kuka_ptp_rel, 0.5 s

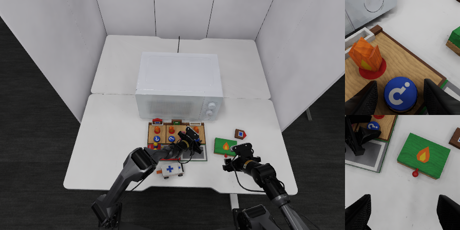R joints 17 50 -36 -3 46 3, 224 -246 194, 52 15 -84, 27 -96 0, 73. L joints -49 133 -76 -9 -15 8, 398 -101 29, 58 -55 -60, -69 -72 0, 50. Camera -93 47 1073, 52 -1 -85, 2 -100 2

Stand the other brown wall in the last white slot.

R: PTP_REL {A1 -11.87, A2 18.43, A3 -10.74, A4 4.28, A5 3.67, A6 10.47}
R: GRIP(73.7)
L: PTP_REL {A1 1.10, A2 -15.36, A3 16.03, A4 -0.10, A5 -0.24, A6 0.03}
L: GRIP(49.6)
